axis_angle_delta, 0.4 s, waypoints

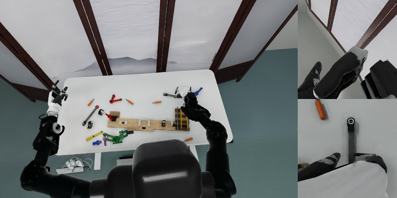R 596 -213 38, 15 51 -84, 96 -27 1, 23, tips -18 139 186, -14 179 189, -25 143 149, -46 148 144, -68 151 138. L 553 454 319, 68 -46 57, 70 63 -33, 97, tips 41 91 187, 35 212 182, 49 130 149, 69 135 140, 89 138 130. Camera -7 12 1143, 47 -3 -88, -7 -100 0

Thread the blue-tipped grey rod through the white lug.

right position: 0.9 -1.0 -1.2; rotation: 0.16 0.43 0.89 1.1; gripper: 2.1; thumb: 0.0 -0.1 0.0; index: 0.0 0.1 0.0
left position: 0.0 0.0 0.0
